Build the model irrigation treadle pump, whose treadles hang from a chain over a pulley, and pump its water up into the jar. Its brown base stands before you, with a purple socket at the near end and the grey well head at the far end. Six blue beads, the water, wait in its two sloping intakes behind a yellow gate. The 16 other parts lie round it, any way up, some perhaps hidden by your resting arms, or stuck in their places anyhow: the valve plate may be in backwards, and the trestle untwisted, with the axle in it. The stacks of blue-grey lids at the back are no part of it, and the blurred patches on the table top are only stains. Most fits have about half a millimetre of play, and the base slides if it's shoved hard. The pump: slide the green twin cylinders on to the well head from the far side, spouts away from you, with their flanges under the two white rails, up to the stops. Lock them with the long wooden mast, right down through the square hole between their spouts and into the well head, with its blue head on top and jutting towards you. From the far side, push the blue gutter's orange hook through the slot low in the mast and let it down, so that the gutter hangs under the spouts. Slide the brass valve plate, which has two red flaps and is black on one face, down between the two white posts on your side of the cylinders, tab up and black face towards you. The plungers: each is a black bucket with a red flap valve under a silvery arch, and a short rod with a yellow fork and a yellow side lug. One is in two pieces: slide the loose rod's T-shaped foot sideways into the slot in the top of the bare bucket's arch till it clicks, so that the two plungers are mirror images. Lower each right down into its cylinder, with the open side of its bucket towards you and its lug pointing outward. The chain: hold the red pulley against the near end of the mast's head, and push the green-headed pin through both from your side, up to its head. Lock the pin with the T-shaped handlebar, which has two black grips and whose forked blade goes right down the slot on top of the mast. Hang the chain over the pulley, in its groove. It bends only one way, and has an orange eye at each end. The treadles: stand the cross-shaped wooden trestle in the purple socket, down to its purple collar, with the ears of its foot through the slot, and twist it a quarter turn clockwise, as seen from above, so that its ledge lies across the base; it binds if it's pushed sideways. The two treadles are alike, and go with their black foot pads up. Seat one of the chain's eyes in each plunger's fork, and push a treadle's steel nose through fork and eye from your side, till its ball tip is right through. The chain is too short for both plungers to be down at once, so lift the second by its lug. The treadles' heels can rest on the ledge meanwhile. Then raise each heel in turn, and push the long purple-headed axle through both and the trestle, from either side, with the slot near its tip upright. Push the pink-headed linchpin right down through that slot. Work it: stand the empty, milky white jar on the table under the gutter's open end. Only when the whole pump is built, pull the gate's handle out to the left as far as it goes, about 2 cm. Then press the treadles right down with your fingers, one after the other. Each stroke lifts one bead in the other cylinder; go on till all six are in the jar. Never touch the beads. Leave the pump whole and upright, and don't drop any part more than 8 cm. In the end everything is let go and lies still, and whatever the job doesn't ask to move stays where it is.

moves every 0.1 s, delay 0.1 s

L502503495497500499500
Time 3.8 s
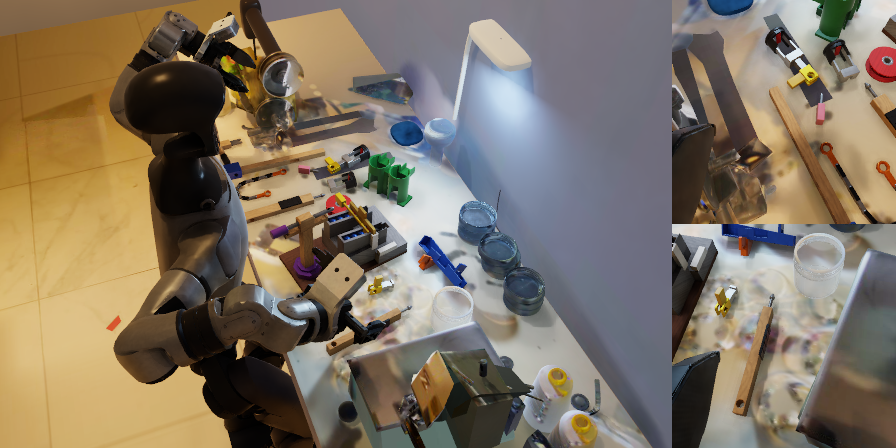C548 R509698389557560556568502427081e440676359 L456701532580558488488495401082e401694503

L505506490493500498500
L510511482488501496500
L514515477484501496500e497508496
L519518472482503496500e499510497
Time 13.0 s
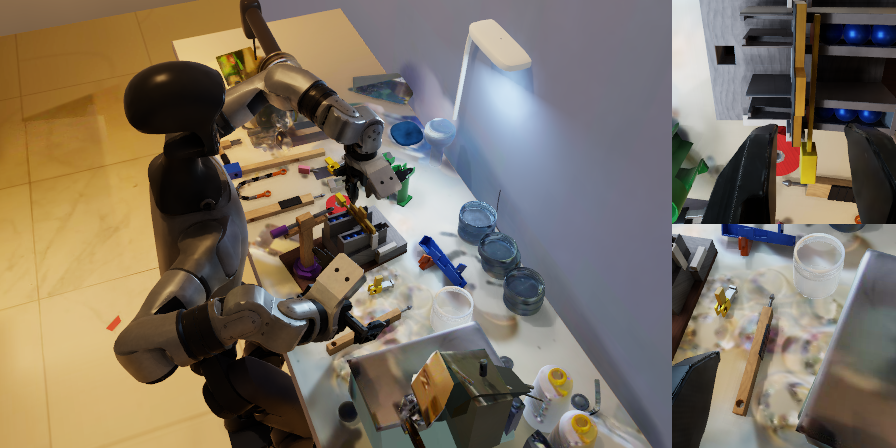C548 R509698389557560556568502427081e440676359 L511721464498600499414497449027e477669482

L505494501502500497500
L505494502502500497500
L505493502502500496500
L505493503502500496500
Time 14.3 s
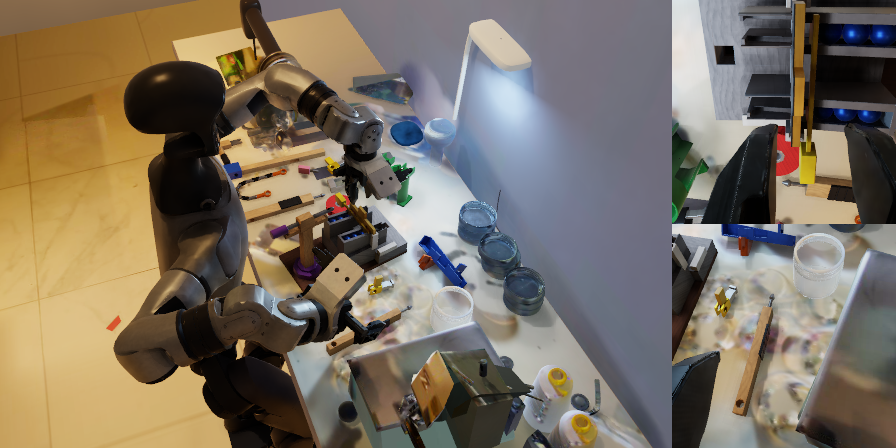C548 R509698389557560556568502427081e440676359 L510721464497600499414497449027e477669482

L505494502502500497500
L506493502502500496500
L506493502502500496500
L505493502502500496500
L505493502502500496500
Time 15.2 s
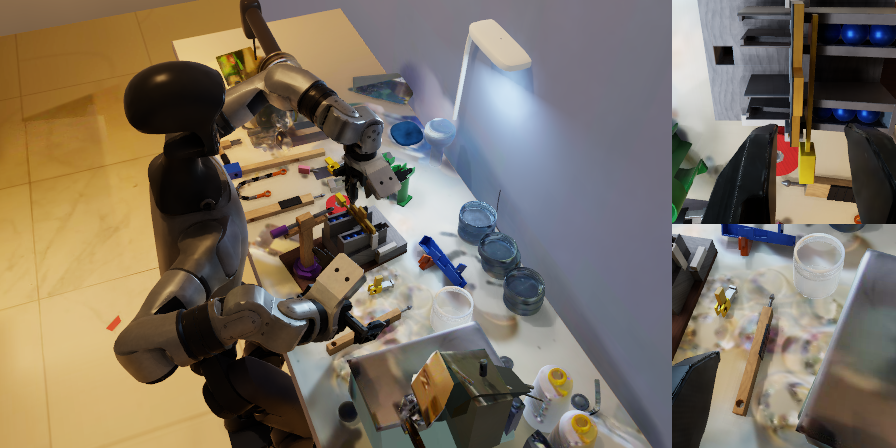C548 R509698389557560556568502427081e440676359 L510721464497600499414497449027e477669482

L505494502502500497500
L505494502502500497500
L505494502502500497500
L506493502502500496500
L506493502502500496500
L506493502502500496500
L505493502502500496500
L505493502502500496500
L505493501501500497500
L505493501501500497500
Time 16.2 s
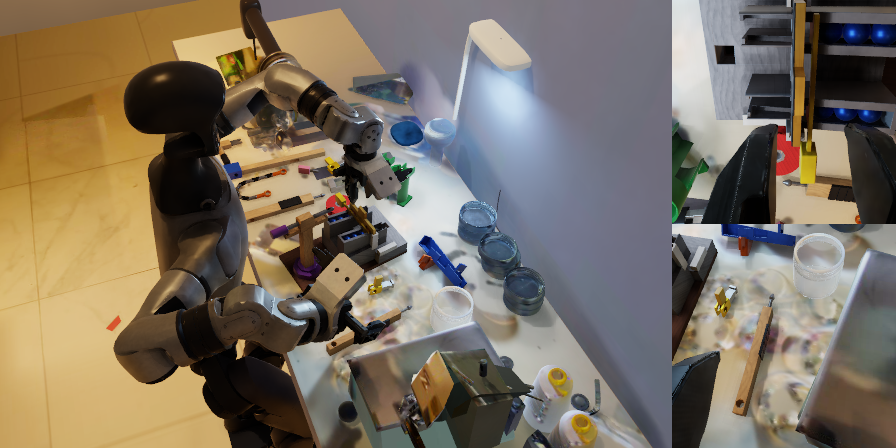C548 R509698389557560556568502427081e440676359 L510721464498600499414497449027e477669482

L505493502501500497500
L506494502502500496500
L506494502502499496500
L505500501502500497500
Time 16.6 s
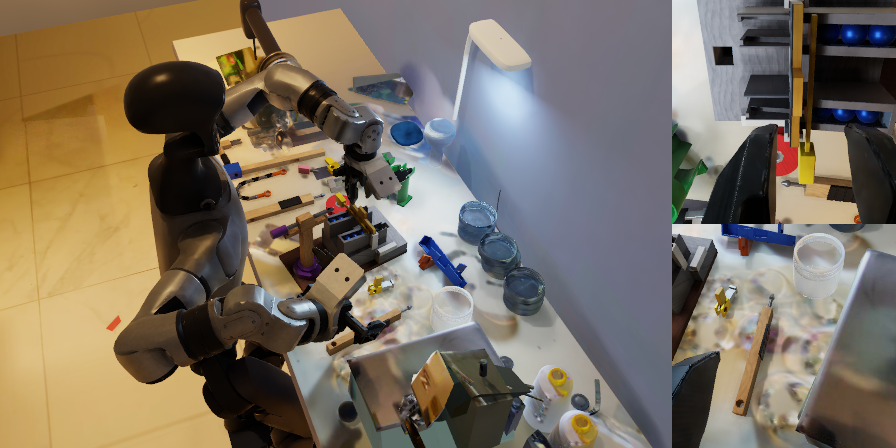C548 R509698389557560556568502427081e440676359 L510721464497600499414497449027e477669482

L505507500
L505510499500501497500
L505508499500501497500
L504503498500501497500
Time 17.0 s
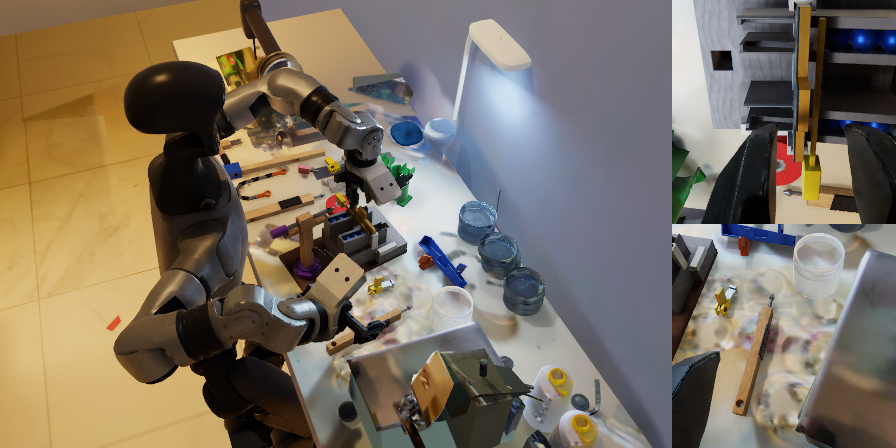C548 R509698389557560556568502427081e440676359 L511726464497600499414497449027e478672483

L505502499501501497500
L504502499501501497500
L504502499501501497500
L504498499
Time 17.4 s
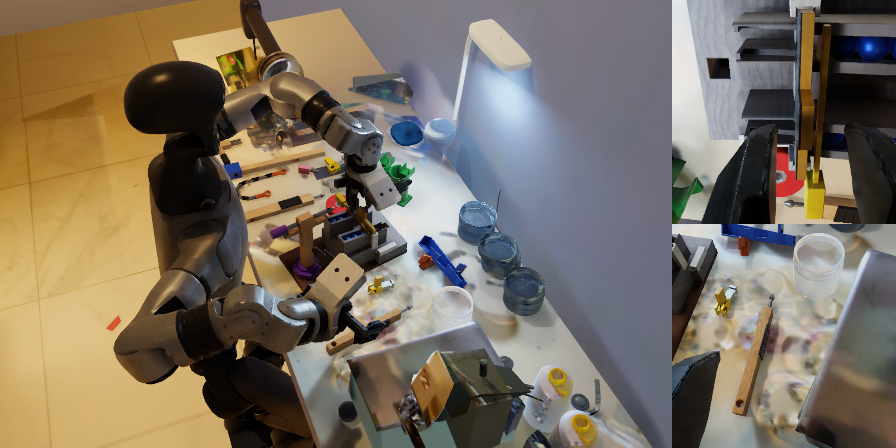C548 R509698389557560556568502427081e440676359 L511729464498600498414497449027e479674483

L504498500e499493497
L504499499e499493496
L503501500
L505501501
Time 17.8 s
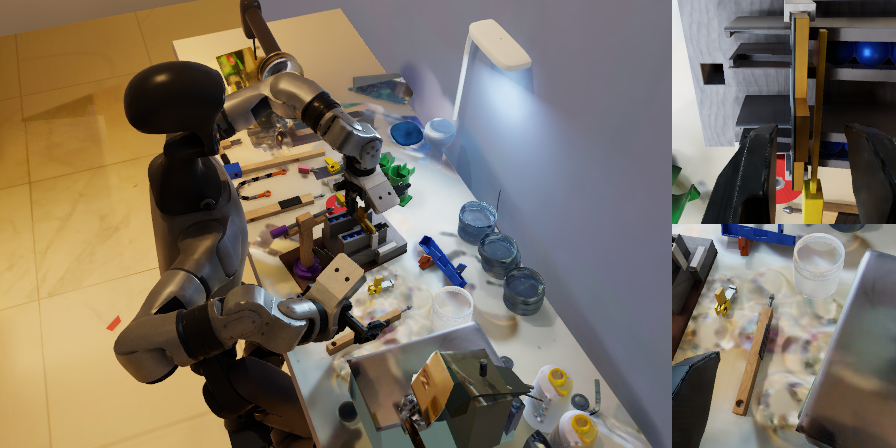C548 R509698389557560556568502427081e440676359 L511730463498600498414497450027e479674483

L505499501
L505496501501500497473
L505495500501500497473
L504495500501500498488
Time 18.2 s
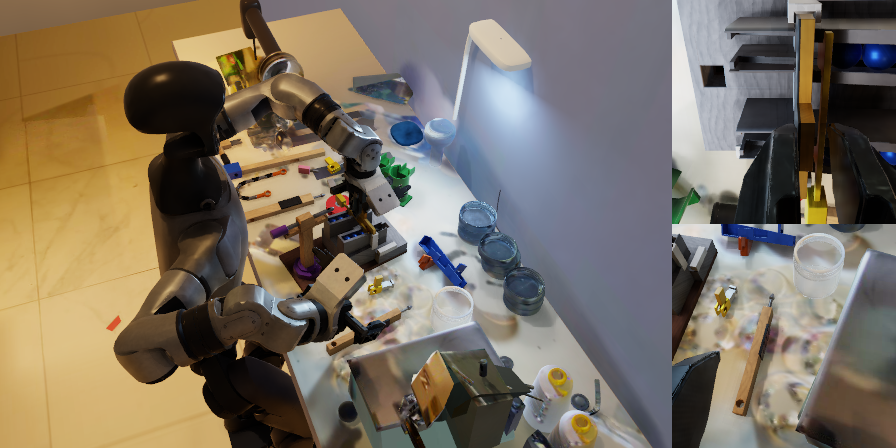C548 R509698389557560556568502427081e440676359 L511732464499600499414498450009e479675483

L502495499500500499495
L502495499500500499495
L502495499501500499495
L502495499
L502495499
L502495499
L502495499
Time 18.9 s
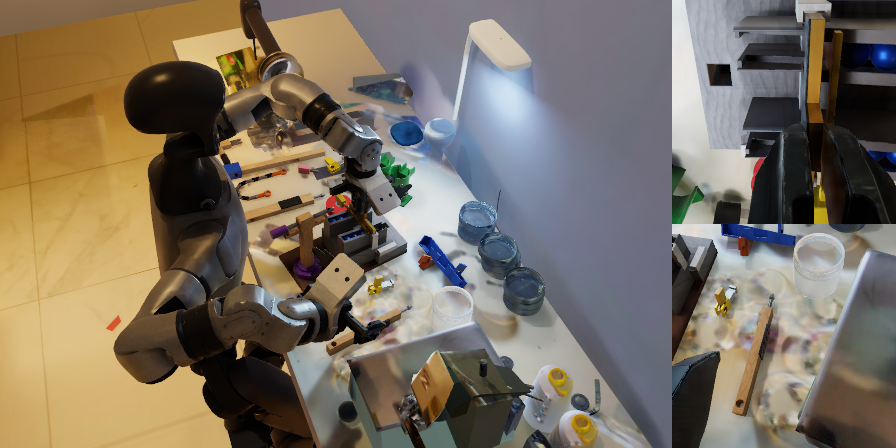C548 R509698389557560556568502427081e440676359 L511731464499600499414499449006e479674483

L502495499
L502496499
L502497499
L502498499
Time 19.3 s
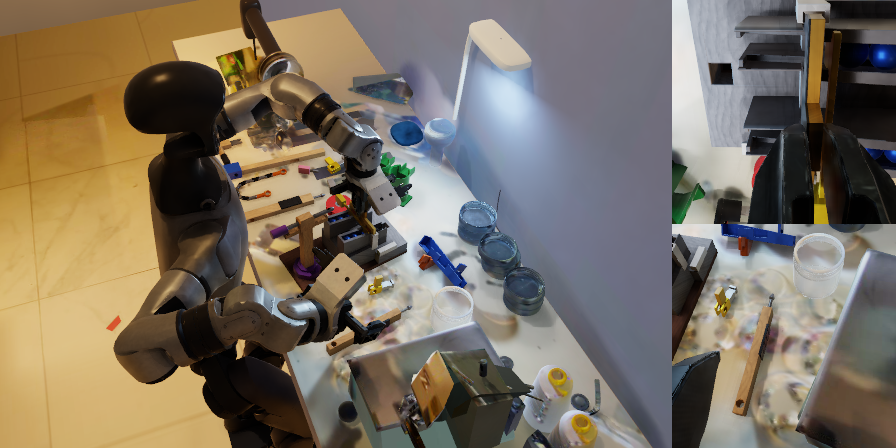C548 R509698389557560556568502427081e440676359 L512731464499600500414499449006e479674483

L501498499
L501498499
L501498499
L501498499
L501498499
L502498499
L502498499
L501498499
L501498499
L501498499
L501498499
L501498499
L501498499
L501498499
L501499499
L501499500
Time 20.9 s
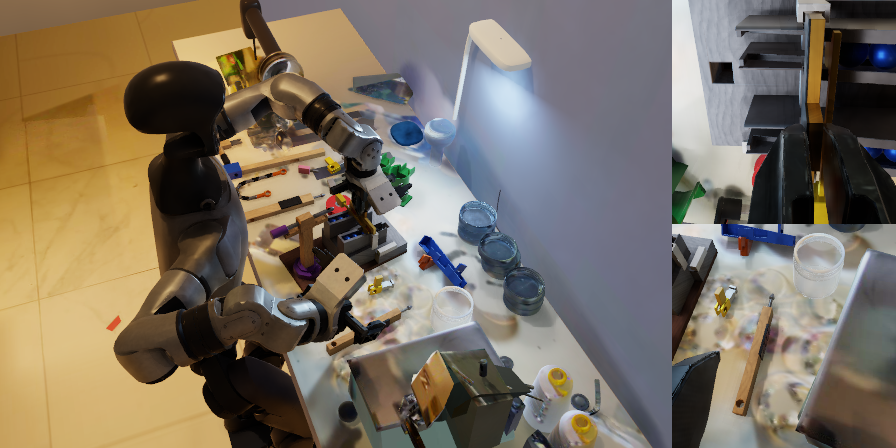C548 R509698389557560556568502427081e440676359 L512731464500600500414500449006e479674483

hold
L501495500
L501491500
L501488500
L501488500
L500484501499501500495
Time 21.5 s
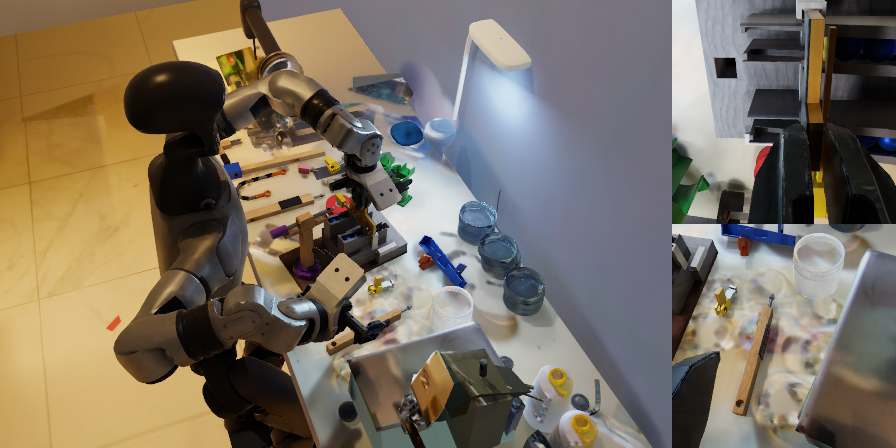C548 R509698389557560556568502427081e440676359 L511727463500600500414500449006e478671482

L500481503
L502486506501505496495
L503492505501510493495
L504496505501515489495
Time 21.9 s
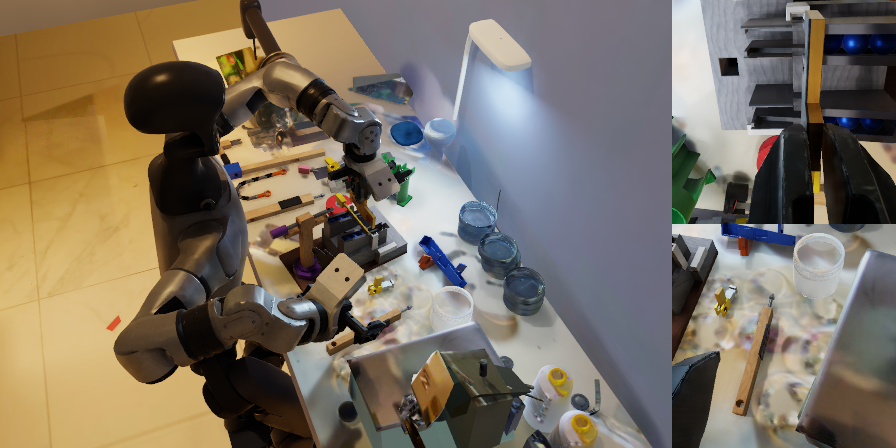C548 R509698389557560556568502427081e440676359 L511721463501600497411500453006e476667483

L505495502501518487495
L504495501501519486495
L504495500502519486495
L505495500503519486495
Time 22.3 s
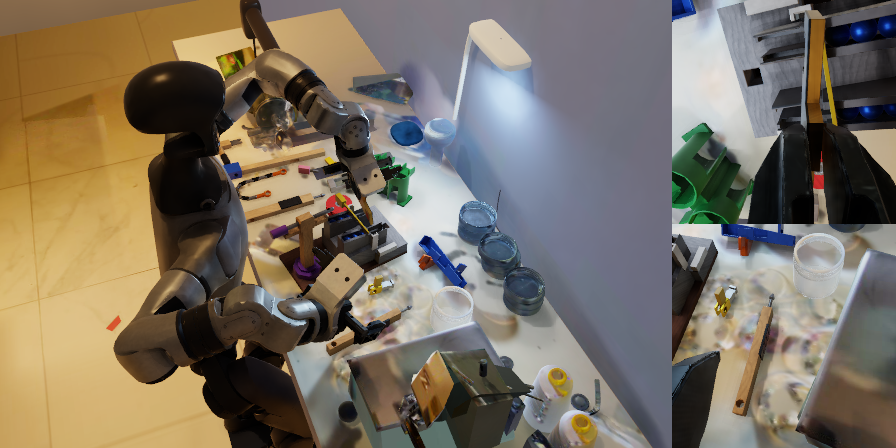C548 R509698389557560556568502427081e440676359 L511719464514599496405513472006e473666489

L505495500503519486495
L505495500504519486495
L505495500505519486495
L505495500506519486495
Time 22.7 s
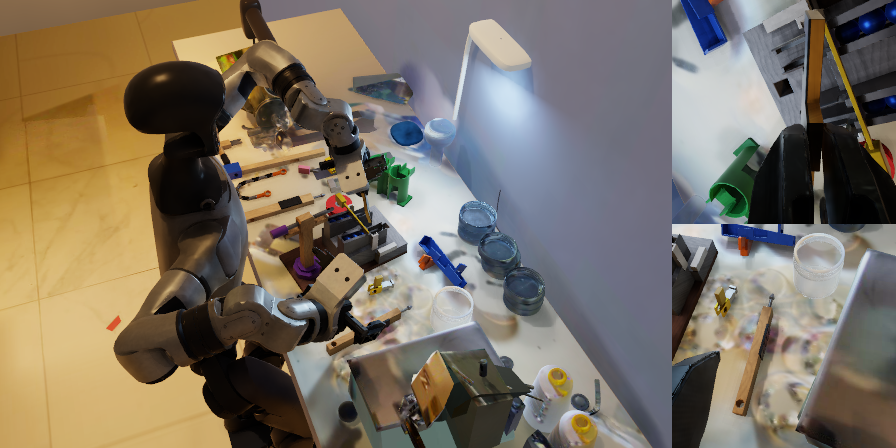C548 R509698389557560556568502427081e440676359 L512717464528596494404528495006e469665495

L505495501506518486495
L505496501507518487495
L505496501507518487495
L505496501508519488495
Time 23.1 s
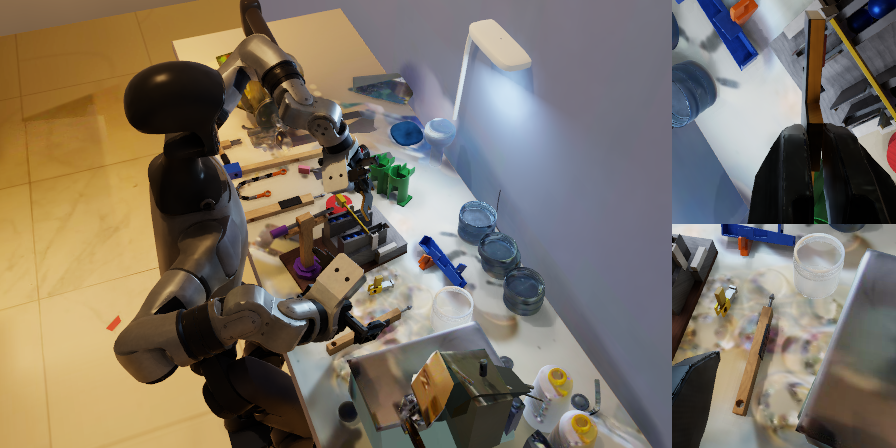C548 R509698389557560556568502427081e440676359 L513716464540591493411541519006e465664498

L504496501509519488495
L504496500510518488495
L504497500510518489495
L504497500510518490495
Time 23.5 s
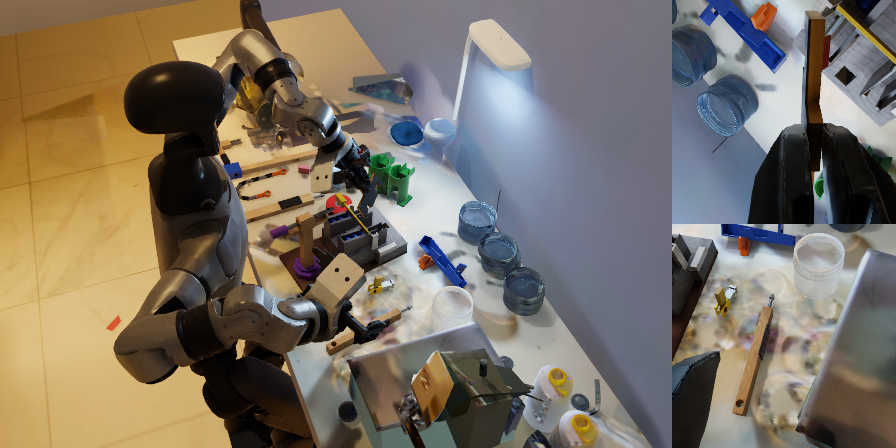C548 R509698389557560556568502427081e440676359 L513714463550586491424549542006e462663500

L504498501511518490495
L503498501512518491495
L503499501512518492495
L503499501513518494495
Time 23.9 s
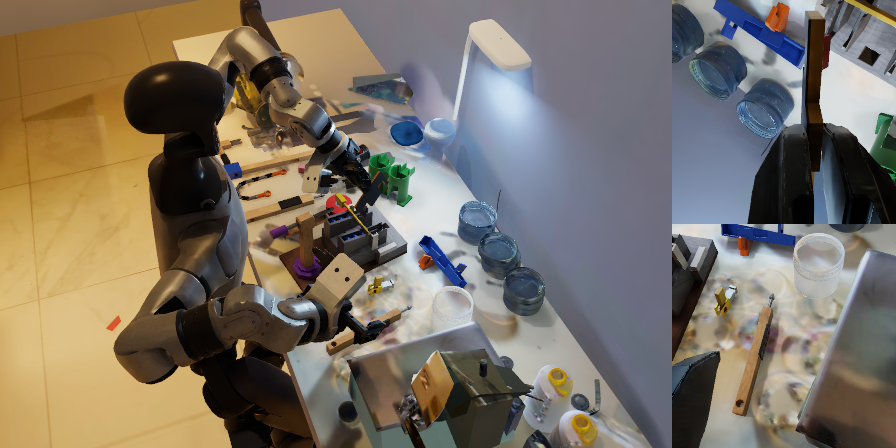C548 R509698389557560556568502427081e440676359 L514713463557582490441549564006e459663501

L502501501513518495495
L503501502513517495495
L503501503513516496495
L503501502514517497495
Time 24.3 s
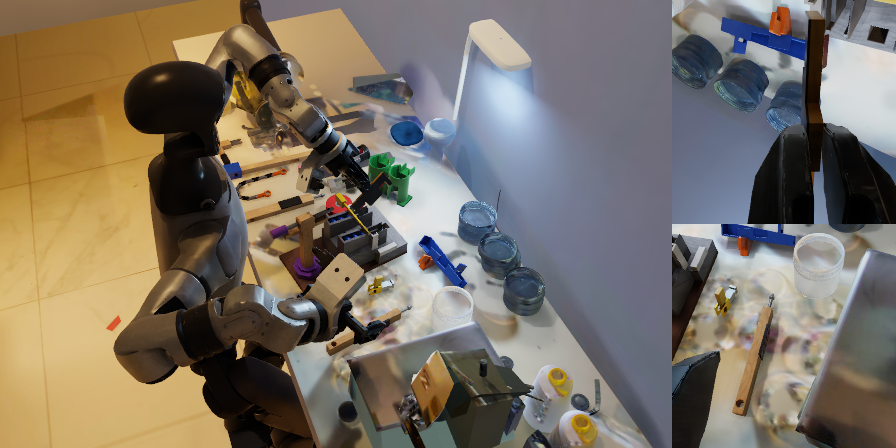C548 R509698389557560556568502427081e440676359 L513713463559580490460540583006e458662501

L503501503514517498495
L503503503514517500495
L503504502513517501495
L502504502513517502495
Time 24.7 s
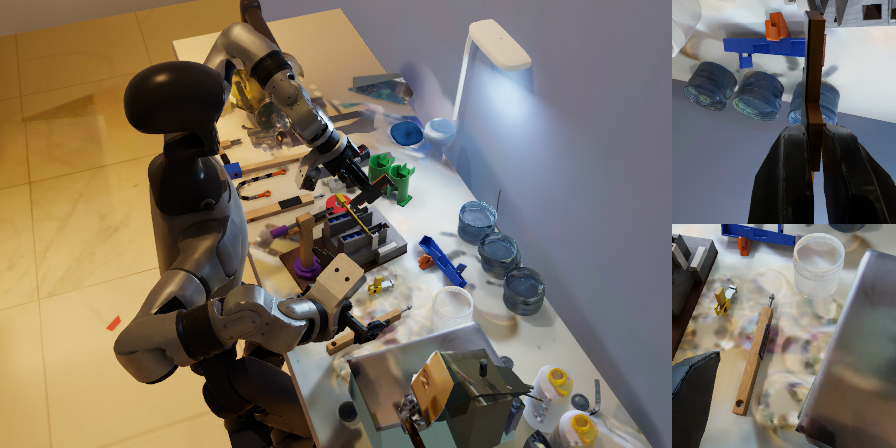C548 R509698389557560556568502427081e440676359 L514713463558581490481525595006e458660500

L502504502513517502495
L502505502513517504495
L502506503513517505495
L502506504512516505495
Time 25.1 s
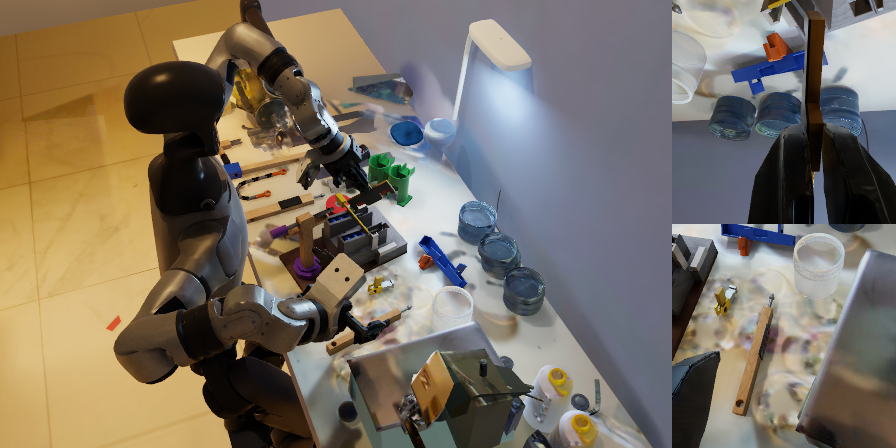C548 R509698389557560556568502427081e440676359 L513714462553584491503509600006e460659498

L501505504512516506495
L501505504511516507495
L501506504511516508495
L501506505510516508495
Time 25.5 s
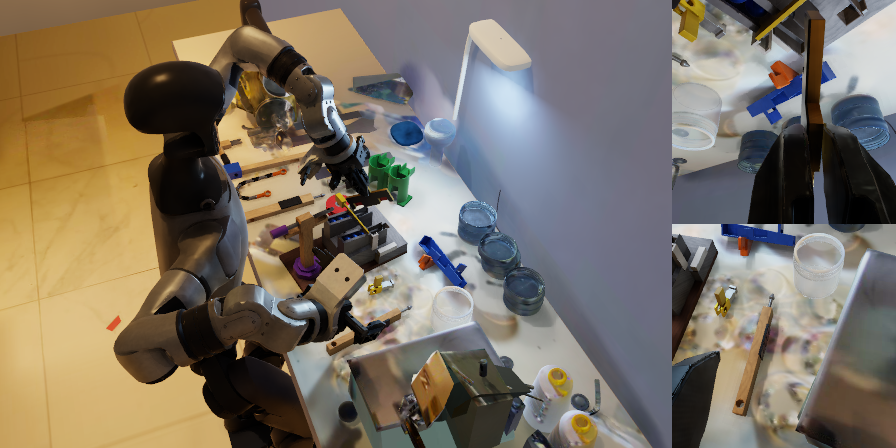C548 R509698389557560556568502427081e440676359 L513715462545589493525496597006e463658493

L501506504509517508495
L501506504509516509495
L501506505509516509495
L501506505508516510495
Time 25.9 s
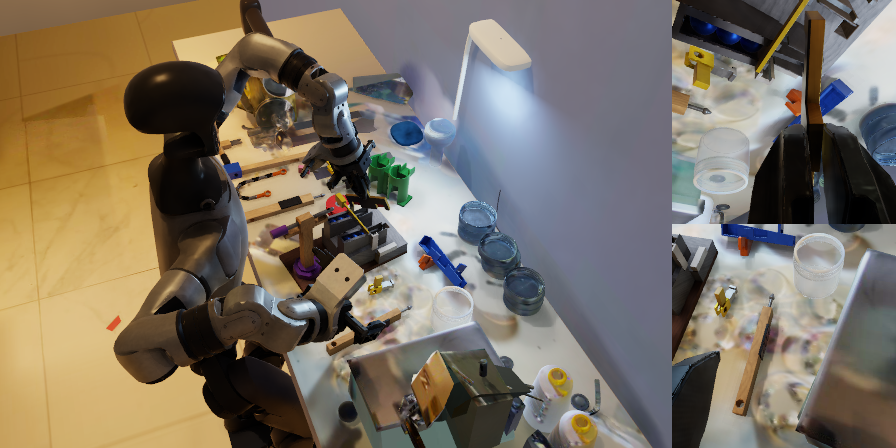C548 R509698389557560556568502427081e440676359 L512717462533594494547489588006e468658489

L501506506508516510495
L502506506507516510495
L502505507507516510495
L502505507506516510495
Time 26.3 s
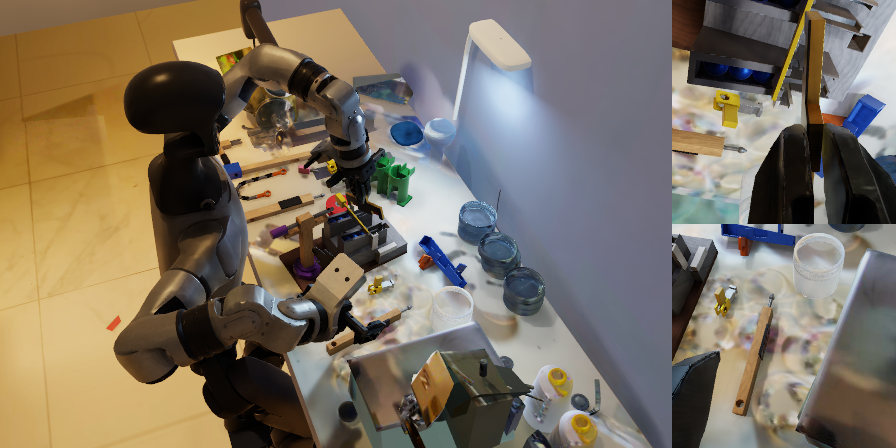C548 R509698389557560556568502427081e440676359 L512719462519598496567490573006e472660483

L502506507506516510495
L503506509505514509495
L503505509505513508495
L503505508503508505495e501498489
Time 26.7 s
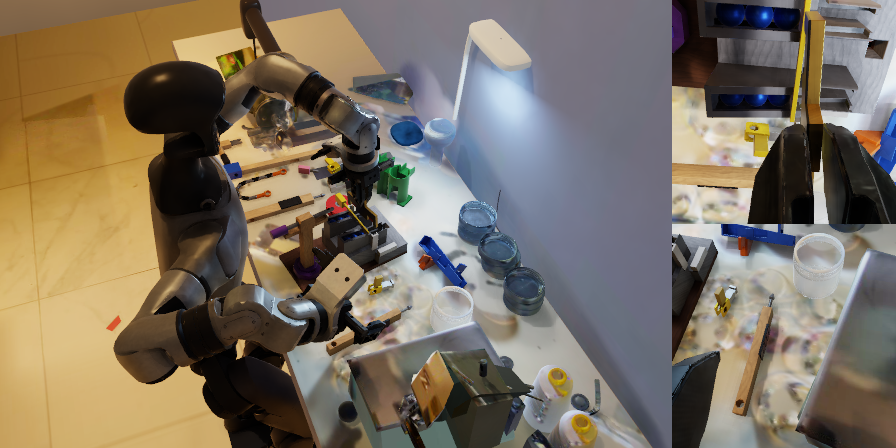C548 R509698389557560556568502427081e440676359 L511721462506600497582497557006e474661479

L503506507503504502495e500497491
L502507507
L501508506500499502495
L501507506
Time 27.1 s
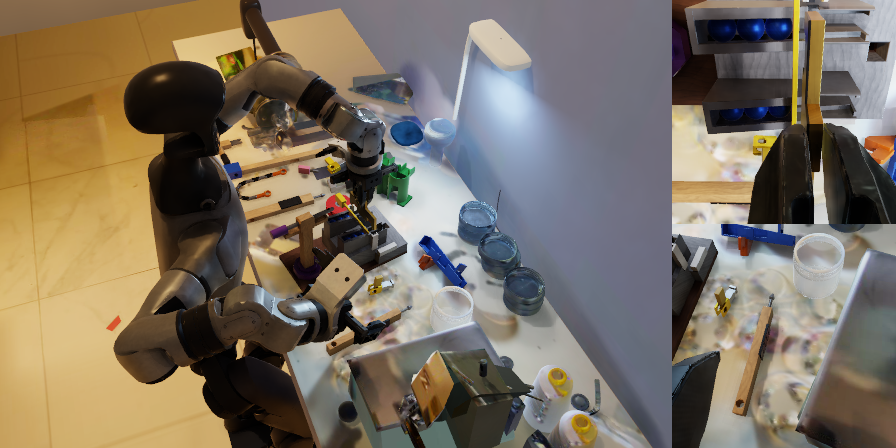C548 R509698389557560556568502427081e440676359 L512723462503600499586498551006e475661476

L501506505501499501495
L501504505
L501503506
L501503506
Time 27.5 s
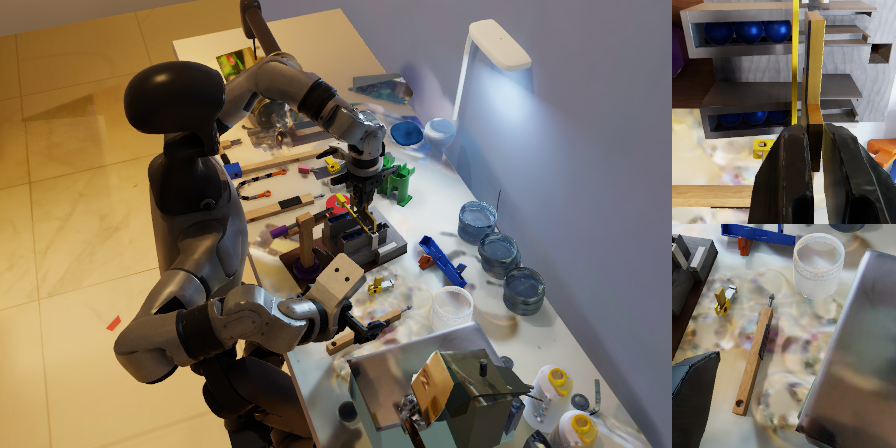C548 R509698389557560556568502427081e440676359 L512724462502600499587498550006e475661475

L500503505e500499497
L500502506e500499497
L500502505
L501502506
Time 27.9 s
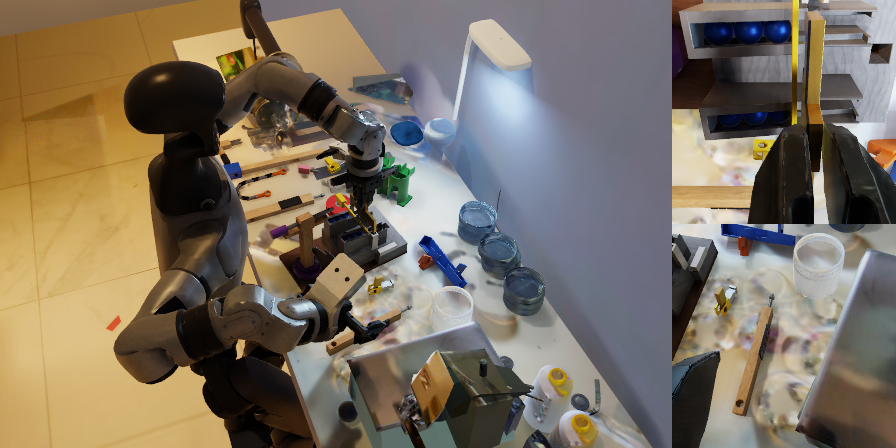C548 R509698389557560556568502427081e440676359 L512724462502600499587498550006e475661475

L501501505
L501501505
L501501505
L501501505
L501501505
L501501505
L501501505
L501501505
L501501505
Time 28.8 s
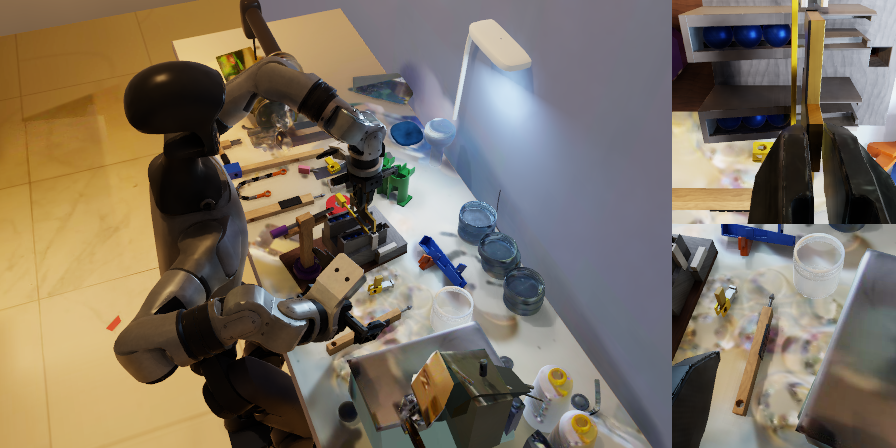C548 R509698389557560556568502427081e440676359 L511724463502600500586498550006e475661475

L501500503
hold
hold
hold
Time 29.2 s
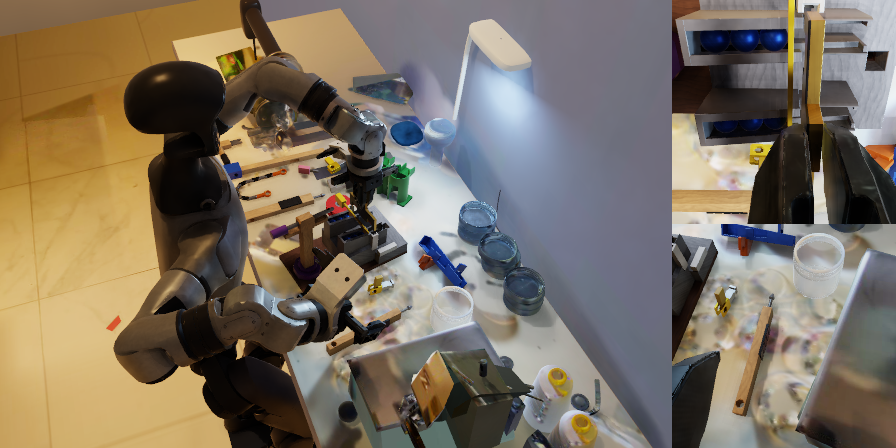C548 R509698389557560556568502427081e440676359 L512724463502600500586498551006e475661475

L501502502500500501495
L500503501
L501504502501501501495
L501504501502501501495
L501503501
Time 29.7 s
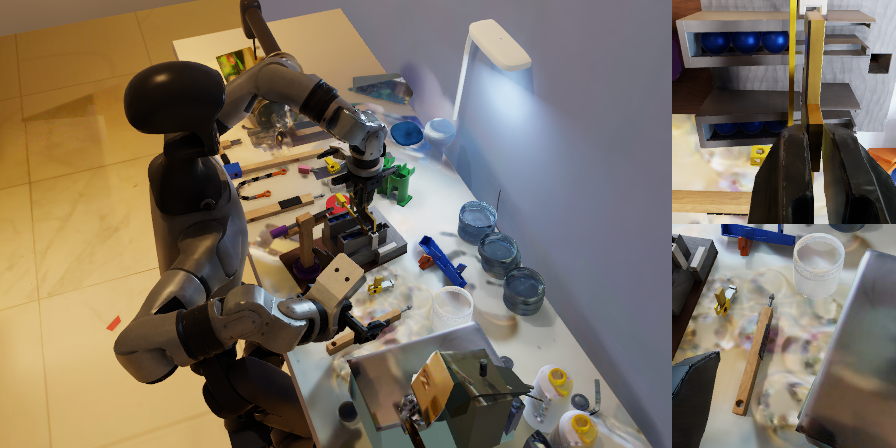C548 R509698389557560556568502427081e440676359 L512725463500600500586500551006e475662475

L500502501
L500501502
L500501502
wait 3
L500501502
hold
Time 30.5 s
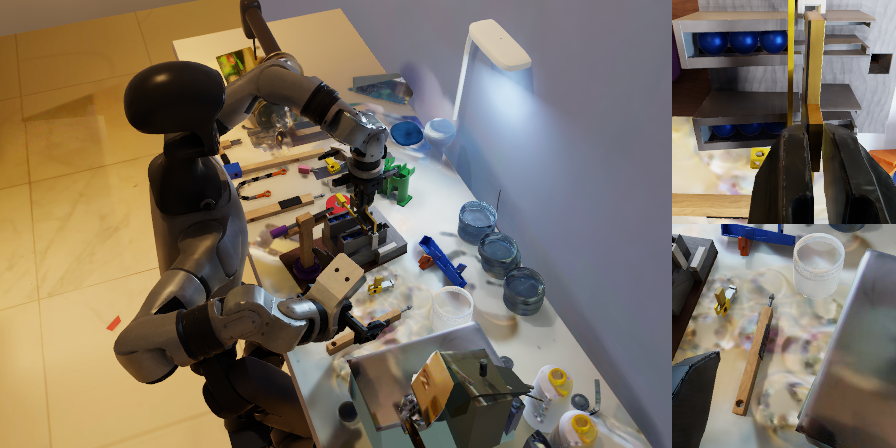C548 R509698389557560556568502427081e440676359 L512726463500600501586500551006e476662474

L500503501
L500505501
L500505500
L499505499
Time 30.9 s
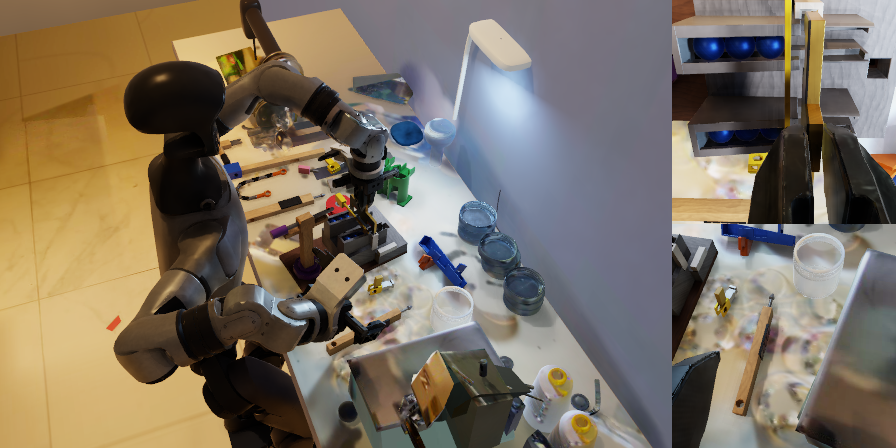C548 R509698389557560556568502427081e440676359 L512727464500600501586500551006e476663474

L499505499
L499506499
L500500500
L500500500
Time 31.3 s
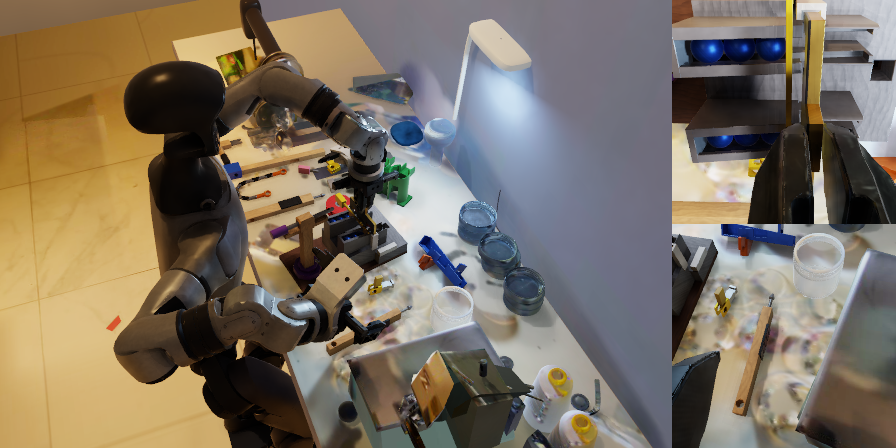C548 R509698389557560556568502427081e440676359 L512728464500600501586500551006e476664474

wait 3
L500501500501500500495
L501502500503500501495
L500503500501500501495
L500503501499499499495
L500503501497500498495
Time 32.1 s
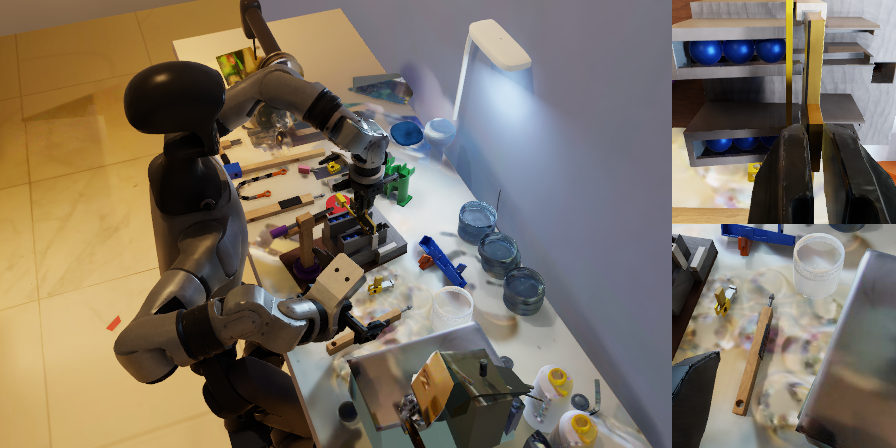C548 R509698389557560556568502427081e440676359 L512729464499600502586500550006e477664474

L500504501497500498495
L500504500499500500495
L500504500501500501495
L500503500503500501495
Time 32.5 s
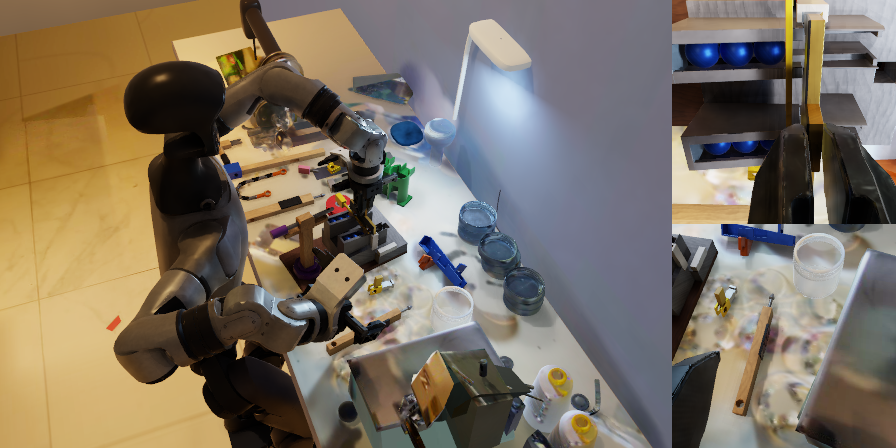C548 R509698389557560556568502427081e440676359 L512730464500600500586500550006e477664475

L501503500503499501495e502501489
L501503500501499500495
L500503501498499500495
L500502501497499499495
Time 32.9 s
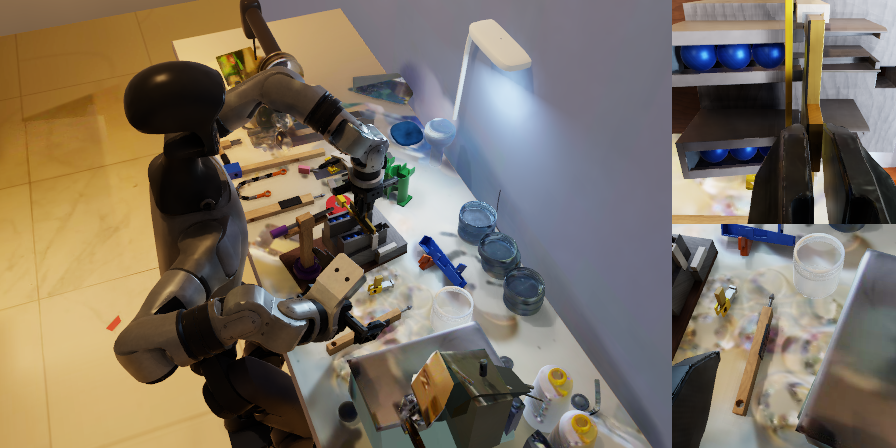C548 R509698389557560556568502427081e440676359 L512731464499600503586499550006e477665473

L500503501497500498495
L500504500499500499495
L500504500501500500495
L500504500
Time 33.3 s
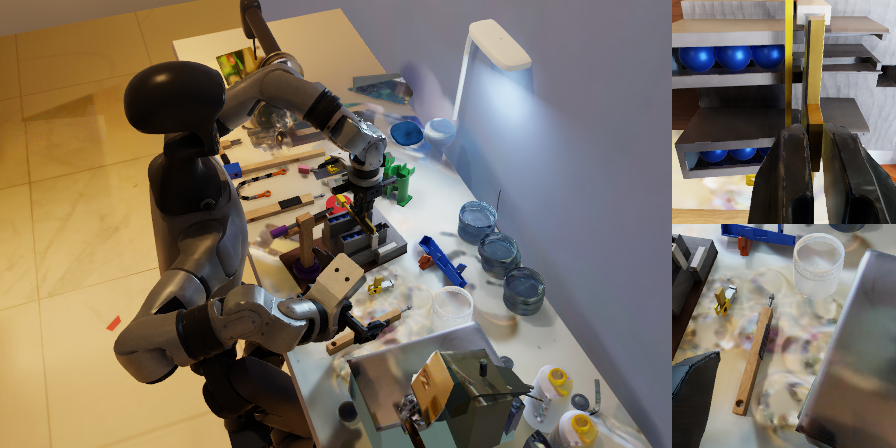C548 R509698389557560556568502427081e440676359 L512731464500600500586500551006e477664474

L500504501
L500503501
L500503501
L500503501
L500503501
L500503501
L500503501
L500503501500500501518
L500503500500500501518
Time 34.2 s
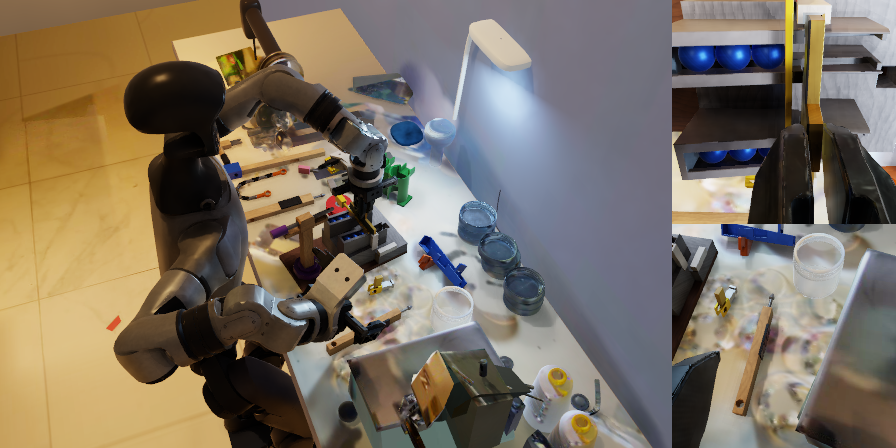C548 R509698389557560556568502427081e440676359 L512732464500600501586499551008e477665474

L499502500500500500512
hold
hold
L498500498
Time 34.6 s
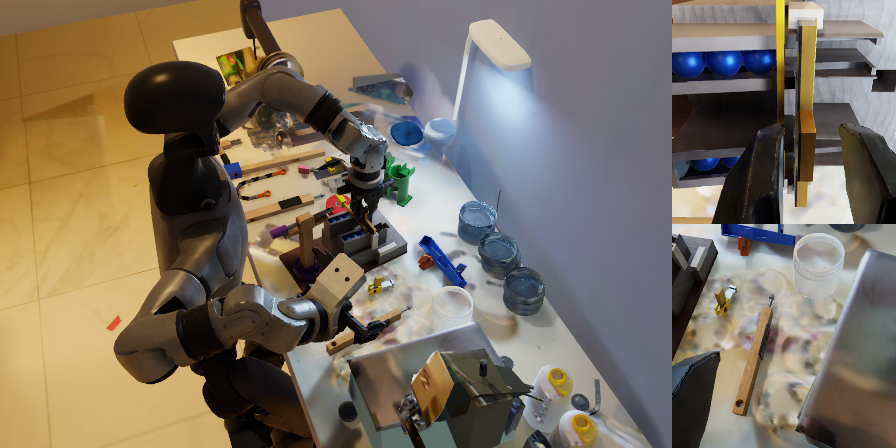C548 R509698389557560556568502427081e440676359 L512732464501600502586498551022e477665474

L498500498
L496491502
L494483507
L492478512499499500500
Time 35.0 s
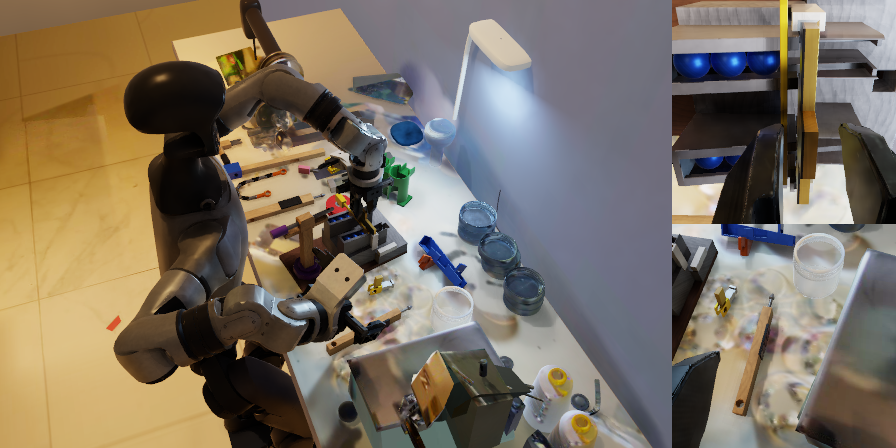C548 R509698389557560556568502427081e440676359 L512731465501600501586499551022e476664475

L492478516499499499500
L493481522496495497500
L494483527494491494500
L496486530492487492510
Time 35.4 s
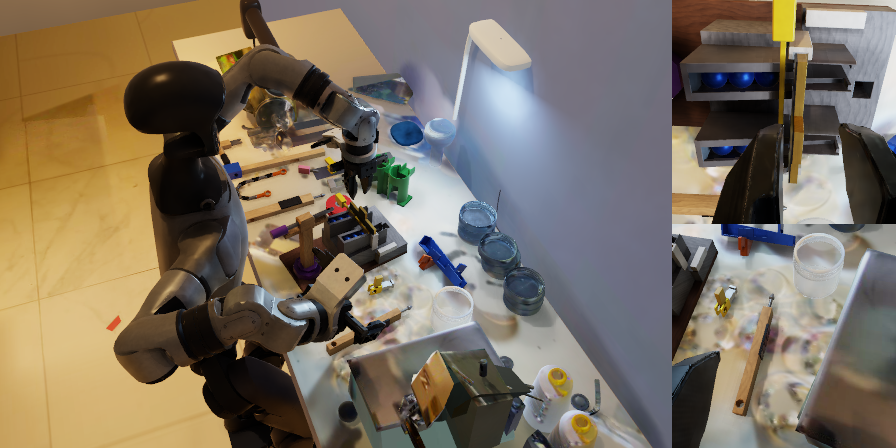C548 R509698389557560556568502427081e440676359 L509722471504600497583499556022e471658481

L498487529491486492510
L501490529491485492516
L503491529492483491511
L505495528493482492516
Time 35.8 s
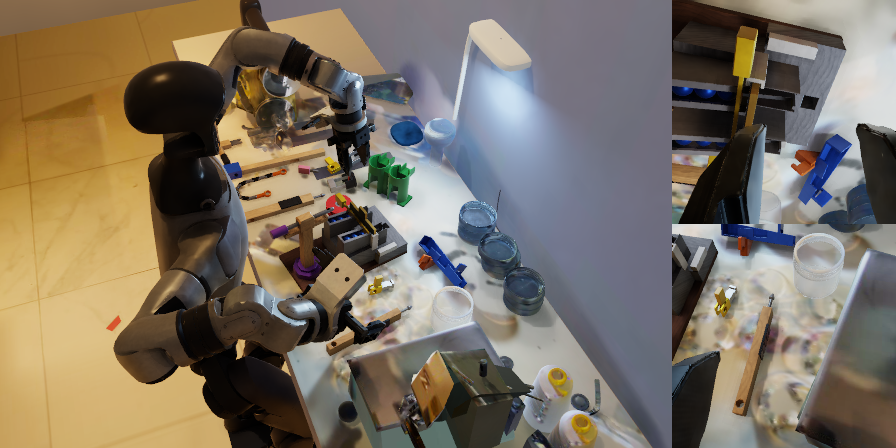C548 R509698389558560556568502427081e440676359 L509718483516598488570497571040e463656492

L506497526493482493512
L508500526494481494516
L510503527494479494511
L511507525495479494506
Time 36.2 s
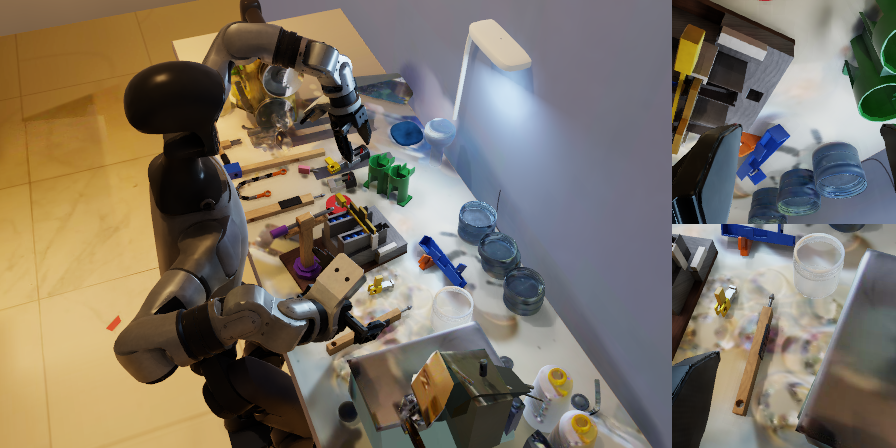C548 R509698389558560556568502427081e440676359 L511717493528595486551498586061e459658499

L512509523496478495500
L512511520497478495500
L511512517497480496500e503515508
L509508510497486497500e503512506
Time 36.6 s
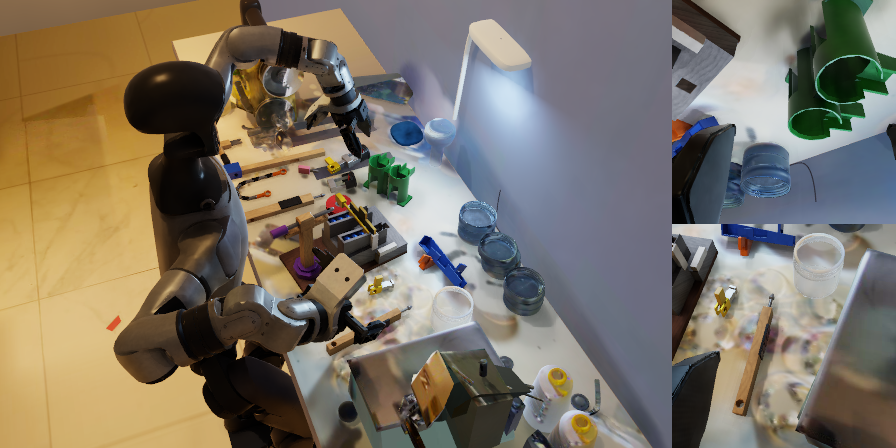C548 R509698389558560556568502427081e440676359 L513722503536593491526499597064e459662502

L509506506498489497500
L509505504499490497500
L508507502498491498500
L508505501499493498500
